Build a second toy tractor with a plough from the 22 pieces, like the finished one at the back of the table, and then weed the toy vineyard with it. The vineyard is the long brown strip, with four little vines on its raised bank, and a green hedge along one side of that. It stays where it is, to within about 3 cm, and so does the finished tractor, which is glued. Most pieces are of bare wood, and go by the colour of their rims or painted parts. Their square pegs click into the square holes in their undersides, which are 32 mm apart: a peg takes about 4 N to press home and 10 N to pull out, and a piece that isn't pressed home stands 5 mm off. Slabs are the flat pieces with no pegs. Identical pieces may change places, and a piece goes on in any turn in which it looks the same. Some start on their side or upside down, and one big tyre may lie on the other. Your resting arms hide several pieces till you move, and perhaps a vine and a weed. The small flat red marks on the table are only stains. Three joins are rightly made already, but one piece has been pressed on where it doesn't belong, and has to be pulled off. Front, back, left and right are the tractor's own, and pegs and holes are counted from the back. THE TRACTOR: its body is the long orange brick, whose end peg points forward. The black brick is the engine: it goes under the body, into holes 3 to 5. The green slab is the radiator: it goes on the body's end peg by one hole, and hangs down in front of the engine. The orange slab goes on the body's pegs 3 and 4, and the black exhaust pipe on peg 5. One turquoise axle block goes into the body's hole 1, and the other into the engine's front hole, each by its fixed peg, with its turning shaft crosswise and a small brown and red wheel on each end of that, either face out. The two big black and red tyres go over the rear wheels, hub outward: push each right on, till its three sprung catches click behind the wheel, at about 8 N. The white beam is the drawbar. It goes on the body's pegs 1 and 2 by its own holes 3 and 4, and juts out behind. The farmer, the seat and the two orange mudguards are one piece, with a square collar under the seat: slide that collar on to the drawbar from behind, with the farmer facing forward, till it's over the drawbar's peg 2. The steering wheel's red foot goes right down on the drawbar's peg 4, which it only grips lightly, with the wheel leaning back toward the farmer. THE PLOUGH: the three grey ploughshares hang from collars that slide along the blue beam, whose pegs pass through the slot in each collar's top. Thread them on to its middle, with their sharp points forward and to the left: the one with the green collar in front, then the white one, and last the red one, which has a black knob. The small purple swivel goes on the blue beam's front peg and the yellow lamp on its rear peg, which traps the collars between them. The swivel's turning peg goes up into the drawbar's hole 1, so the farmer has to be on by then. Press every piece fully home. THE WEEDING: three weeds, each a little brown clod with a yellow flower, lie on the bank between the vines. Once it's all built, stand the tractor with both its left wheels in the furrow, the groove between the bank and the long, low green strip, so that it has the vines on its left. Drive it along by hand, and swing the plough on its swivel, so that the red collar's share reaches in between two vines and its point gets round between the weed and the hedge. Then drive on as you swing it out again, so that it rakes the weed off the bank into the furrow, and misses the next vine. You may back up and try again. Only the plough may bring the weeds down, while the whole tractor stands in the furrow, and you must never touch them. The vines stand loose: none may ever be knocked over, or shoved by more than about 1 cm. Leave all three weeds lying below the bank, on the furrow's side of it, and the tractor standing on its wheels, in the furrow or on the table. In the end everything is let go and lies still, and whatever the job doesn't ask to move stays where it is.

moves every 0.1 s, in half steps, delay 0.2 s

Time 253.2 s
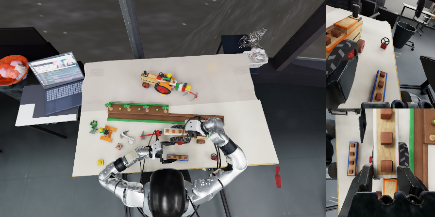C568 R525711302442581501504502600031e575682264 L515723279599515506510471405082e430712250

R513538518503506493490 L502512499503496508500
R511530519504506495490 L502512499503498508500
R509522516505504496490 L500510500502498506500
R508516514506504498490e502496496 L500508500
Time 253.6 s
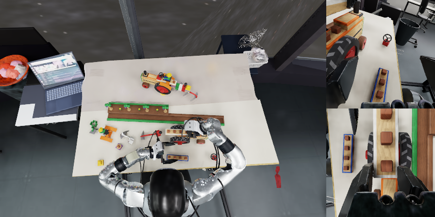C568 R526718303445584500505503600031e575684265 L515724279598519508513472405082e430712251

R508512514506504498490e502494496 L500506500
R504510509 L500504500
R501508512
R503508510 L500504500
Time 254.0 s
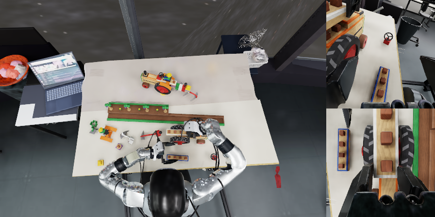C568 R527723304448585501505502600031e575685264 L515725279598520508514473405082e430712251

R503508510
R503502510
R503496510
R504494512
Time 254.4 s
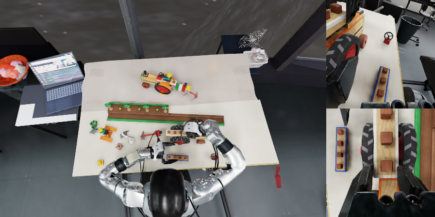C568 R527725304447585501505502600031e575686264 L515725279597521508514473405082e430712251

R504494512
R505494511
R505494511
R504494509
R503494508
R501496504
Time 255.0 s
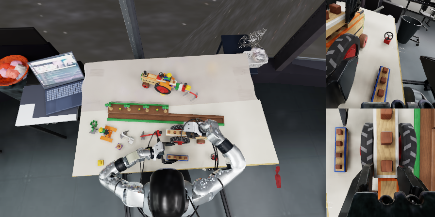C568 R527725304447585502506501600031e575686264 L515725279597521508514473405082e430712251

R502498503
hold
hold
hold
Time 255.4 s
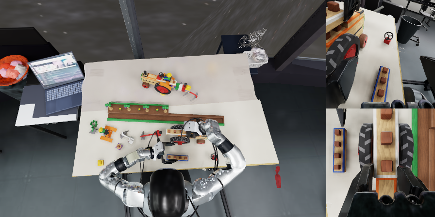C568 R527725305447585503507500600031e575686264 L515725279597521508514473405082e430712251

hold
R501502502
R502504503500502500490
R501506502
R502510499
R499508498
R499508498
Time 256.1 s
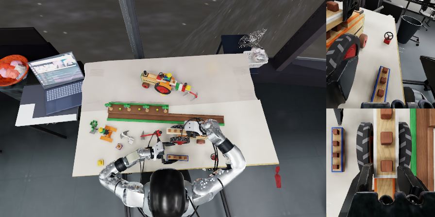C568 R528725306447585504508500600031e575686264 L515725279597521508514473405082e430712251

R499506498
R499504498
hold
hold
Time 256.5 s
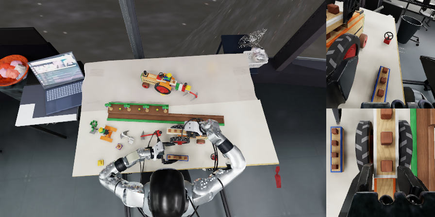C568 R528726306447585504508500600031e575687264 L515725279597521508514473405082e430712251

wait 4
R499502498
R498502497497498500490
R498504497
R499506498
R500506500
R500508500
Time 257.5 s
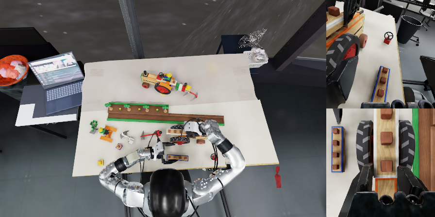C568 R528727305447585503507501600031e575687264 L515725279597521508514473405082e430712251

R500508500
R500508500
R500508500
R500508500
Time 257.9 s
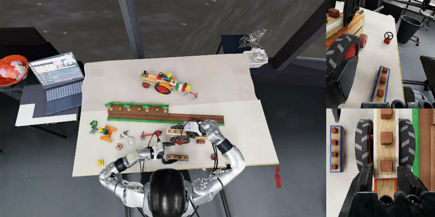C568 R528728305447585503507501600031e575687264 L515725279597521508514473405082e430712251

R500506500
hold
hold
hold
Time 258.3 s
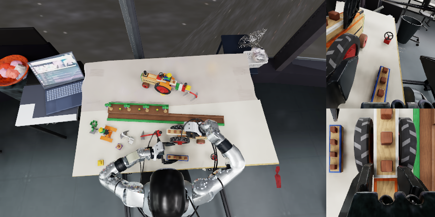C568 R528729305447585503507501600031e575688264 L515725279597521508514473405082e430712251

hold
R504514495496502498490
R507526493495502496490
R510532490491504494490
R513536488490506493490
R517536485487506492490
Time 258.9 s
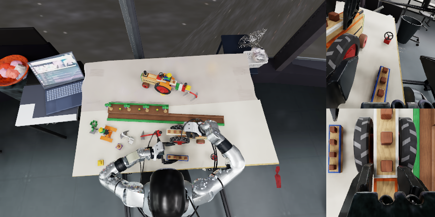C568 R528730305447585503506500600031e575688264 L515725279597521508514473405082e430712251

R517534485487506492490
R517534485487506492490
R515534487487506492490
R515532487487506492490
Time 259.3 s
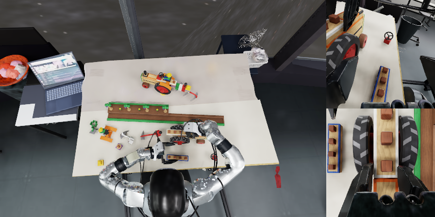C568 R528730305447585503506501600031e575688264 L515725279597521508514473405082e430712251

R515534487487506492490
R510520490492504496490
R504506495497502500490
R499500498500502500490
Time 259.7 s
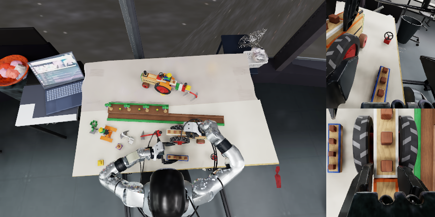C568 R528730305447585502506501600031e575688265 L515725279597521508514473405082e430712251

R497494500501500502490
R498496501
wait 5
L498494511505496504469
R500500500 L500490520508492504469
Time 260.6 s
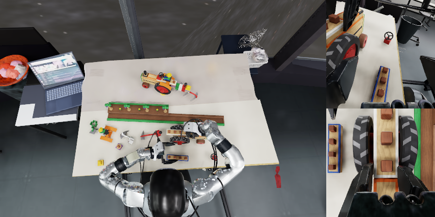C568 R528730305447585502506501600031e575688265 L515725279597521508514473405082e430712251

L500486524511492505481
L501482519510494503500
L502484516508496501500
L501484514508496501500
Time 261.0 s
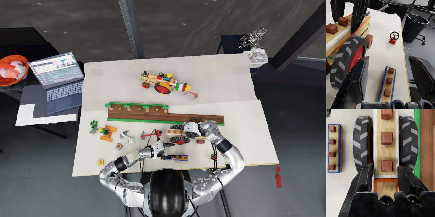C568 R528730306447585503507501600031e575688264 L515725282596523513519478404052e430711252

R502502499 L502486516508494501500
L502486516508494501500
L501488512506496501500
L502490506
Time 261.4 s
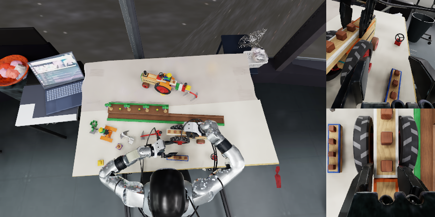C568 R528730305447585503507501600031e575688264 L515723285595524518522482404052e431711253

L501492502
L501492502
L503492500
L501492502
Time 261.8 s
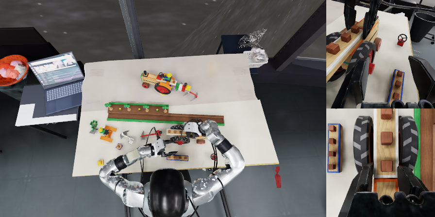C568 R528730305447585503507501600031e575688264 L515723286595525519524484404052e431711254

L500494500
L500496500
hold
hold
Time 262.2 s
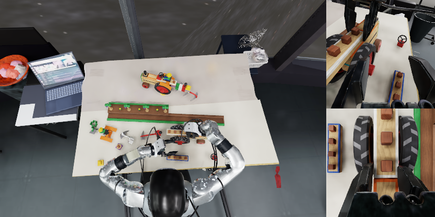C568 R528730305447585503507501600031e575688264 L515722286595524519524484404052e431710254

hold
L499498506503500500500e501498502
L495492521510494503500e504500505
L491482546518486504500e506500508
L484470576529476506500e509502513
L472454602538466505500e512502516
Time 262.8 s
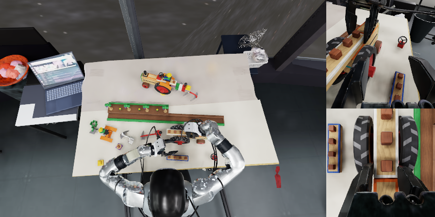C568 R528730305447585503507501600031e575688264 L515721287595524521524487404052e431710254

L458436622545456504500e513502518
L439412638550446504500e516500523
L419388648553436501500e519498526
L392366650554426496500e521498529
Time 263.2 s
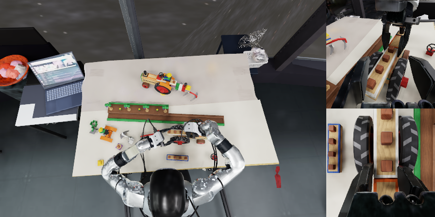C568 R528730305447585503507501600031e575688264 L511711304588518543543509410052e433711257

L360350641552416490500e523496528
L325338627549408482500e524496530
L293340603543402474500e527494530
L262354574536396464500e528492532
